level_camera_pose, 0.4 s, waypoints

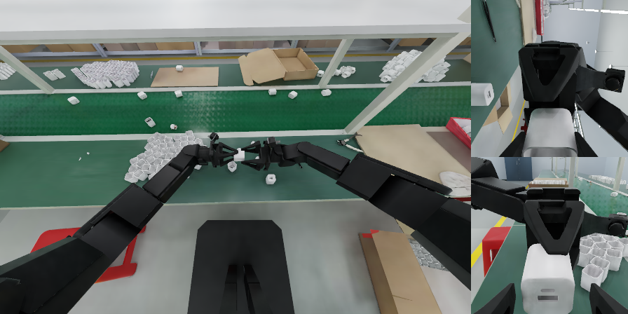R 32 443 262, -100 2 1, 1 -1 100, 54. L -4 439 266, 100 0 1, 0 -100 0, 34. Base. Camera 593, 0 86 50, 100 1 0
R508611316400502501501499600054 L499610317600500501500400500034 B500500500

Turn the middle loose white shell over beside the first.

R508610316400502500500499600035 L500609317600500501500400500027
